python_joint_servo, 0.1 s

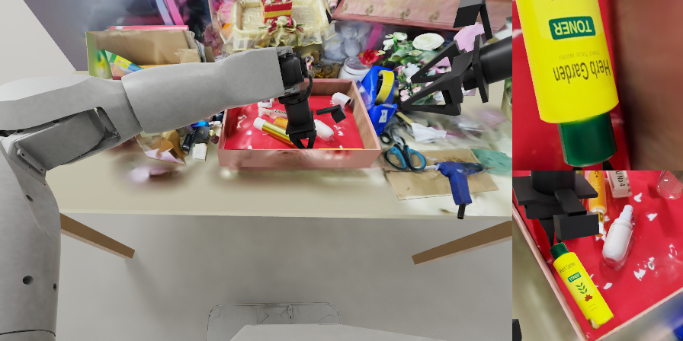R joints -97 -83 83 122 -76 -54 30, 500 -240 224, 39 58 -72, 84 -55 1, 89. L joints 87 27 -93 -90 35 48 75, 519 -78 28, -35 -31 -88, -93 23 29, 11. Torso joints -581. Base. Head 0 55. Camera 158 62 459, 57 0 -82, -1 -100 -1
right.servo_j([-1.701, -1.453, 1.450, 2.136, -1.327, -0.947, 0.515])
right.gripper.move(0.089)
left.servo_j([1.514, 0.476, -1.618, -1.569, 0.618, 0.836, 1.307])
left.gripper.move(0.011)
torso.move(-0.581)
base.move(0.000, 0.000, 0.000)
head.move(0.000, 0.953)

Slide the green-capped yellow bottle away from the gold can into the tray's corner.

left.servo_j([1.511, 0.463, -1.614, -1.562, 0.620, 0.842, 1.301])
